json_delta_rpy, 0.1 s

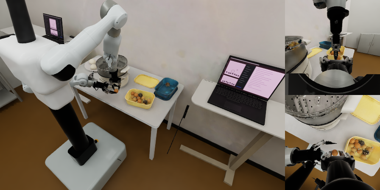R 391 -131 123, 0 0 -100, 52 -85 0, 40. L 393 -132 121, 51 -80 -31, -85 -53 0, 86. Camera -252 -836 913, 61 42 -68, 57 -82 0

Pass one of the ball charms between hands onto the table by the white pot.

{"right": {"position": {"x": -0.4, "y": -0.1, "z": -0.1}, "grip": 0.27}, "left": {"position": {"x": -3.6, "y": -1.9, "z": -2.1}, "grip": 0.81}}
